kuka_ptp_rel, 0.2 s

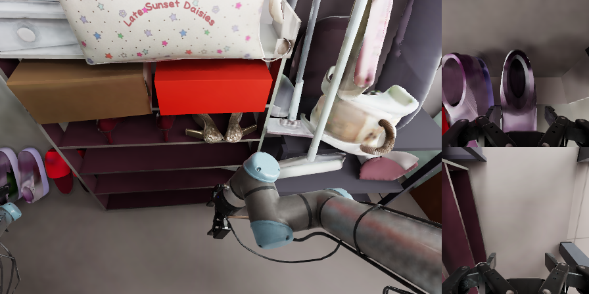R joints 95 -86 136 -142 -69 -82, 369 -36 428, 1 37 -93, -100 3 0, 87. L joints 131 10 33 -184 -125 26, 721 896 142, 85 -2 -52, 3 100 0, 88. Camera 87 0 1134, 62 -11 -77, -10 -99 6

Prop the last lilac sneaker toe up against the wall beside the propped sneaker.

R: GRIP(87.3)
L: PTP_REL {A1 1.66, A2 -6.65, A3 10.62, A4 -2.36, A5 -0.96, A6 1.77}
